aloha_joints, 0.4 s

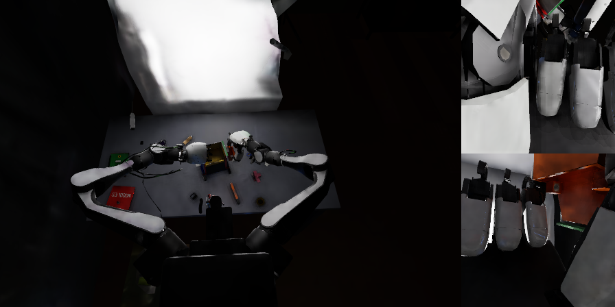R joints -36 -69 68 -149 -21 110, 459 -75 57, -20 71 -67, -96 -28 -1, 62, tips 37 118 72, 41 29 80, 24 76 9, 40 74 -4, 55 73 -17. L joints 23 -53 55 94 -33 22, 409 88 132, 4 -3 -100, 2 -100 3, 0, tips 34 -82 67, 32 -56 70, 19 -71 12, 33 -72 -1, 47 -71 -13. Camera -169 -33 1194, 48 -3 -88, -4 -100 1
[0.397, -0.929, 0.963, 1.647, -0.567, 0.388, 0.00, 0.034, -0.082, 0.067, 0.032, -0.056, 0.070, 0.019, -0.071, 0.012, 0.033, -0.072, -0.001, 0.047, -0.071, -0.013, -0.631, -1.199, 1.185, -2.606, -0.361, 1.928, 0.65, 0.037, 0.118, 0.072, 0.041, 0.029, 0.080, 0.024, 0.076, 0.009, 0.040, 0.074, -0.004, 0.055, 0.073, -0.017]

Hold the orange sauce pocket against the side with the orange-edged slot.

[0.419, -0.936, 0.967, 1.685, -0.564, 0.349, 0.00, 0.033, -0.083, 0.068, 0.032, -0.056, 0.070, 0.019, -0.071, 0.012, 0.033, -0.072, -0.001, 0.047, -0.071, -0.013, -0.579, -1.215, 1.128, -2.267, -0.357, 1.530, 0.19, 0.037, 0.118, 0.072, 0.041, 0.029, 0.080, 0.024, 0.076, 0.009, 0.040, 0.074, -0.004, 0.055, 0.073, -0.017]
